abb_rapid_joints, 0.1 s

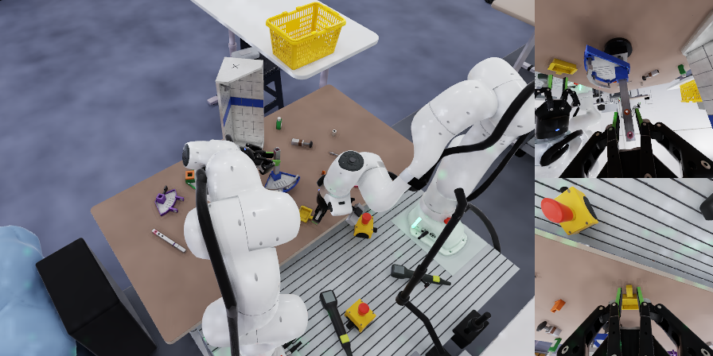R joints 24 -10 41 -152 -4 153 -134, 215 -9 31, 16 7 -98, -43 91 0, 34. L joints -30 0 7 -132 -74 120 -55, 429 25 168, -12 -86 -50, 99 -14 0, 38. Camera -274 578 1171, 50 -38 -78, -60 -80 0
T_ROB_R: MoveAbsJ [24.2,-9.9,40.9,-152.2,-4.2,152.5,-133.7], vmax, fine, tool0;
T_ROB_R: g_MoveTo 33.5;
T_ROB_L: MoveAbsJ [-30.3,-0.2,6.6,-131.6,-74.4,119.7,-54.6], vmax, fine, tool0;
T_ROB_L: g_MoveTo 38.1;

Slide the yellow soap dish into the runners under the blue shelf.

T_ROB_R: MoveAbsJ [23.5,-9.0,41.4,-152.3,-5.6,153.4,-132.7], vmax, fine, tool0;
T_ROB_R: g_MoveTo 34.0;
T_ROB_L: MoveAbsJ [-30.6,0.2,6.3,-131.4,-74.8,120.3,-54.5], vmax, fine, tool0;
T_ROB_L: g_MoveTo 38.2;
